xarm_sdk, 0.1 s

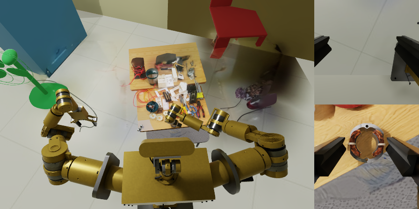R 442 -106 25, 31 -14 -94, -42 -91 0, 62. L 345 488 289, -2 1 -100, 0 -100 -1, 91. Camera -156 23 1404, 50 0 -87, -4 -100 -2
right.set_servo_cartesian([442.1, -105.6, 25.3, 179.9, -19.9, -24.8])
right.set_gripper_position(579)
left.set_servo_cartesian([344.9, 488.3, 289.3, -179.5, 1.4, 0.0])
left.set_gripper_position(850)

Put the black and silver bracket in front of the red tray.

right.set_servo_cartesian([442.0, -105.5, 25.3, 179.9, -19.8, -24.9])
right.set_gripper_position(410)
left.set_servo_cartesian([344.9, 488.4, 289.2, -179.4, 1.5, 0.0])
